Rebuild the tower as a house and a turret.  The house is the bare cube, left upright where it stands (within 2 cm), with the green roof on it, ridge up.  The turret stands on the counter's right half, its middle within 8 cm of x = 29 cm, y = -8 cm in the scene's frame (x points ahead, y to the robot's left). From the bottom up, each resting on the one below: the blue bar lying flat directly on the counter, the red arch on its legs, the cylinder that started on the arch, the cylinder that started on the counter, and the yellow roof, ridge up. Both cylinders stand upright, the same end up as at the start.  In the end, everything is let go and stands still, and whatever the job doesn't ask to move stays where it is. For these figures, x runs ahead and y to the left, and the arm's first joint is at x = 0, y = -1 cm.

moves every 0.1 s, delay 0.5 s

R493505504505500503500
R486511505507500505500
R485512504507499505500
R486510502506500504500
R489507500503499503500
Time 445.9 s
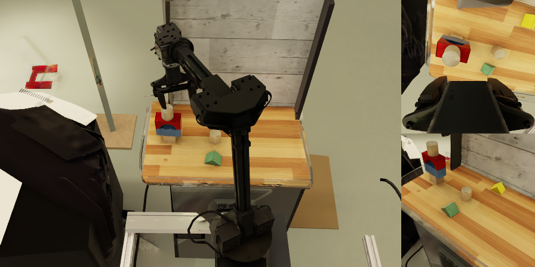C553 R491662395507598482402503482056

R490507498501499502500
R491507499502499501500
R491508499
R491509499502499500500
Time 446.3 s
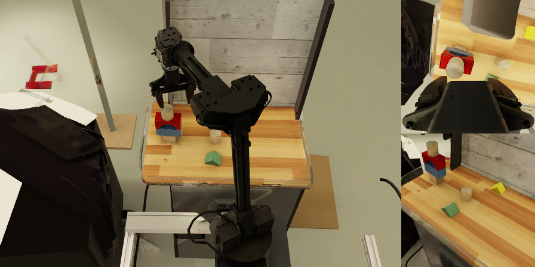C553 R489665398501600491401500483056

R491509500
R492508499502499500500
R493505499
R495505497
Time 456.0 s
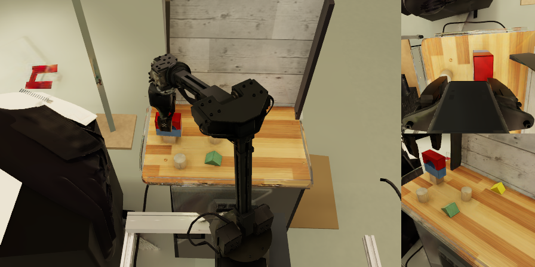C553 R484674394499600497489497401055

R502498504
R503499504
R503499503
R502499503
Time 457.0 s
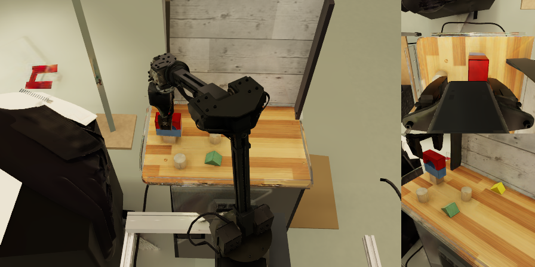C553 R484675397499600498494498400055

R499500504
R498499508499500498500
R498511507
R500524502
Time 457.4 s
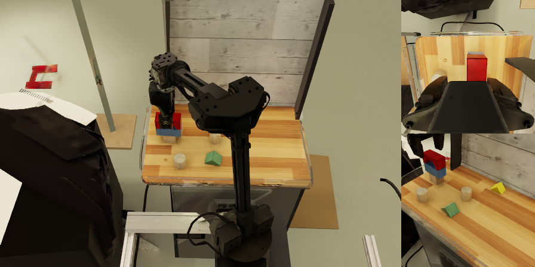C553 R484675397499600498493498400055

R500520500
R501514497
R500512498
R501510497499500500460
R500507497499500500460
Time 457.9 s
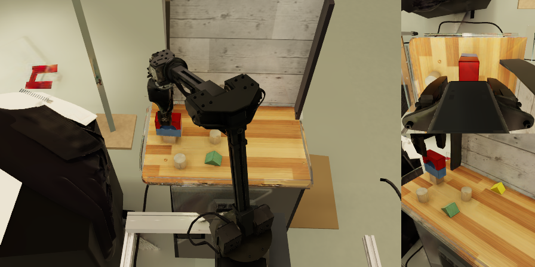C553 R483677400500600499494499400055

R500503499499500500460
R500502499499501500472
R499494500500501501472
R498485501501500501472
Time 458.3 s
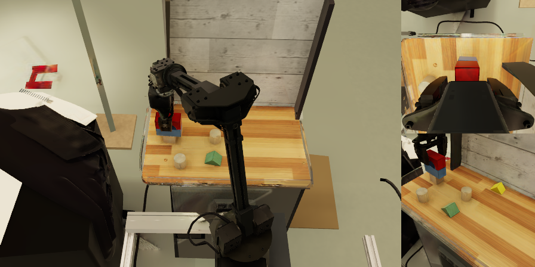C553 R483682400501600499494499400049

R502479500
R506476500501500501490
R505482501
R502489501
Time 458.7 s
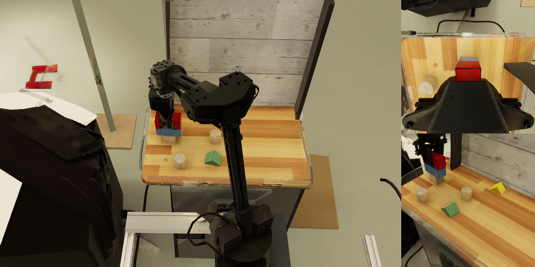C553 R483683400501600498494498400029

R500495499
R500496498
R500496498
R500497499
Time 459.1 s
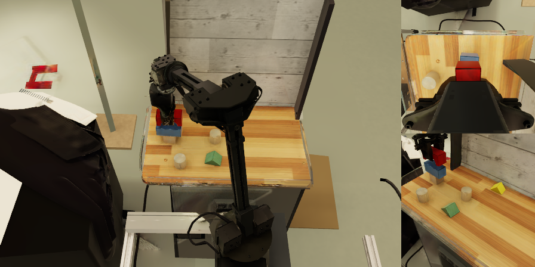C553 R484679400501600498494498400029

hold
hold
hold
hold
hold
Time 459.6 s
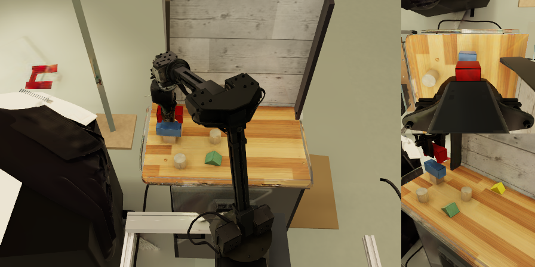C553 R485677401501600499494499400029

hold
R514502495
R528503490
R523502493
R524501496502503501490
R529502493
R537503490
R525500496
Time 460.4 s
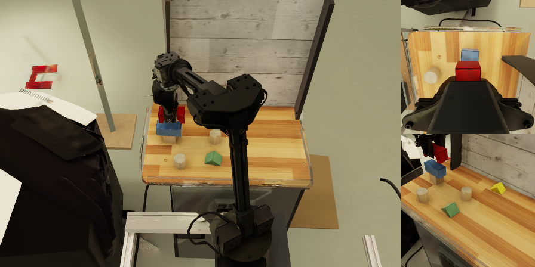C553 R488677399501600498496498400029

R525502495
R530503492
R537504489
R525502495502503500490
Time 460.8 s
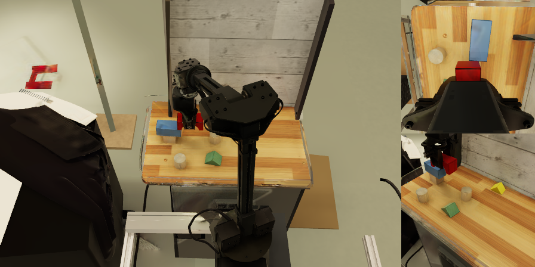C553 R498678395501600497496497400029

R525503495501503500490
R530505492
R538506489
R525504494502503500490
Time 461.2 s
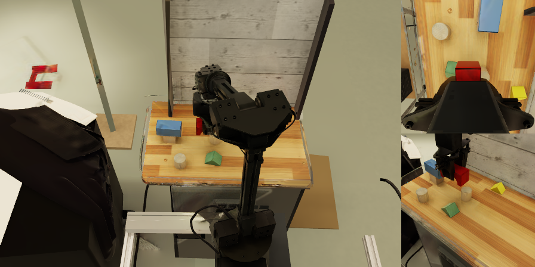C553 R509679392501600497496497400029

R525505494501503500490
R530507492
R537509489
R525506493501504500490
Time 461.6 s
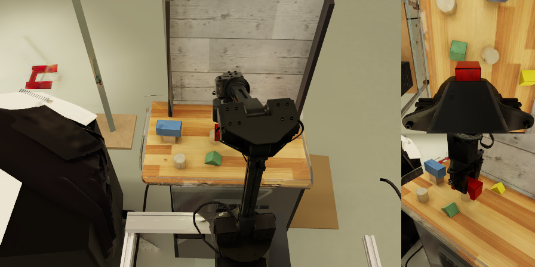C553 R520680388501600497497497400029

R524509492501504500490
R528514491500501501490
R527514490499503501490
R526515491499504500490
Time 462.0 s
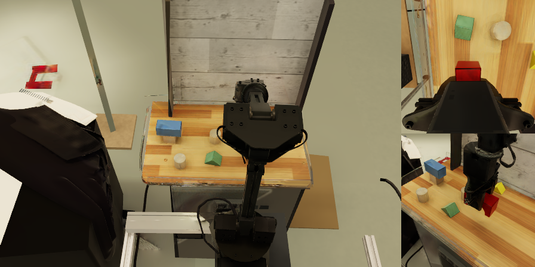C553 R531682385501600497497497400029

R523517490
R520517491
R515517494
R510517495
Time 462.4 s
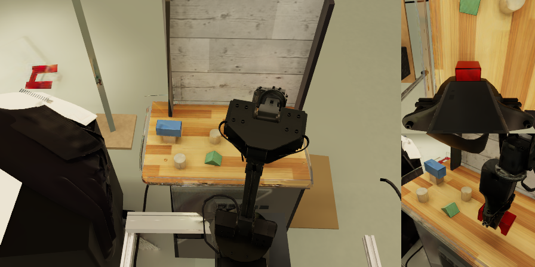C553 R541684383502600499497499400029

R506516495
R504513497
R504511497
R503511497
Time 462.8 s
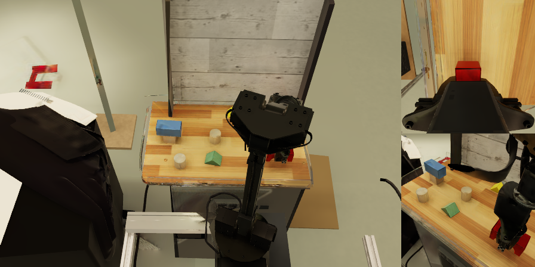C553 R549689380502600499495499400029

R503510498
R502510498
R501510499
R500508499
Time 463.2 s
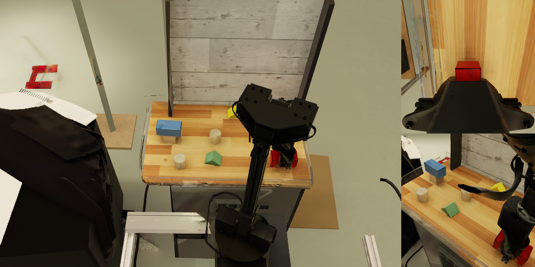C553 R551693379502600498495499400029

R500505499
R500504499
R500504499
R499504499
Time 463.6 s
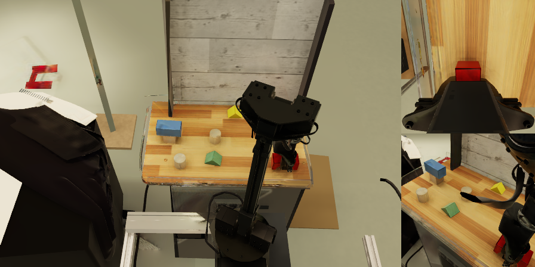C553 R552695379502600498495499400029

R499504498
R500503499
hold
hold
hold
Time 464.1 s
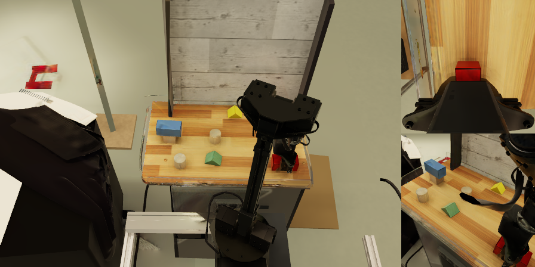C553 R552696379502600498495498400029

hold
R500499500500500500528
R500498500500500500528
R497486503501498501524
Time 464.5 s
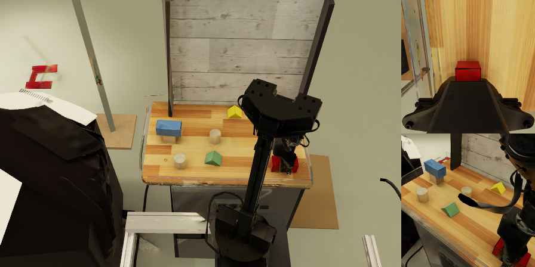C553 R552697378502600498494498400029

R494474506502497501505
R480469509501499500500
R469468514
R461476514502498499500
R460483514502497499500
